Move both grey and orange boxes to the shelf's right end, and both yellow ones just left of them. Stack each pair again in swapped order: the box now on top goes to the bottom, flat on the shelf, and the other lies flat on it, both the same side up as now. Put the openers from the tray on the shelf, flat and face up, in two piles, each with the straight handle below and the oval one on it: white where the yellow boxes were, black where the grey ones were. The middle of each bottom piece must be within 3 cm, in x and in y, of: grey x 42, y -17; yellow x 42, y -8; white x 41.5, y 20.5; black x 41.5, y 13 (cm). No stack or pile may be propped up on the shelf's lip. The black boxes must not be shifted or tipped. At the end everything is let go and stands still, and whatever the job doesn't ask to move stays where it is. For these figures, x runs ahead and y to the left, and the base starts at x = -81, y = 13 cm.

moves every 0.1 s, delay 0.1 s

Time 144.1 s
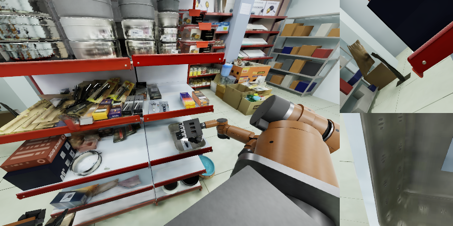C534 R531673416496590543592520467068e624625357 L322692292430538560568510573151e358638204 E471534

R507500501500495499500
R503499501
hold
hold
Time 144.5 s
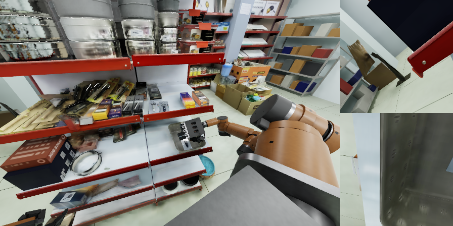C534 R533673416494590543595519473068e624623361 L322692292430538560568510573151e358638204 E471534

hold
R500506500
R500513500500501499500
R500514500
R500512500
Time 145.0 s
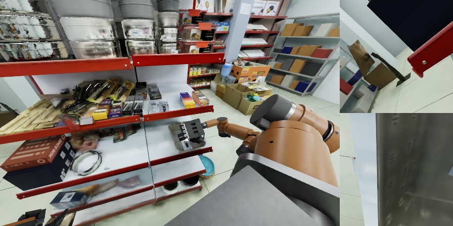C534 R534676416495590543594518473068e623623361 L322692292430538560568510573151e358638204 E471534

R500507500
hold
R500500500500500500483
R500500500500500500483
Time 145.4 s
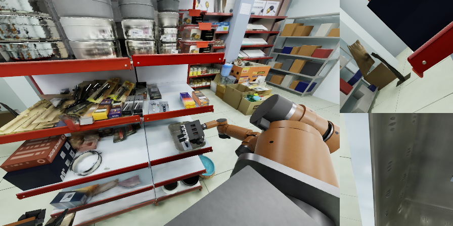C534 R534679416495590543594518473061e622624361 L322692292430538560568510573151e358638204 E471534

hold
hold
hold
hold
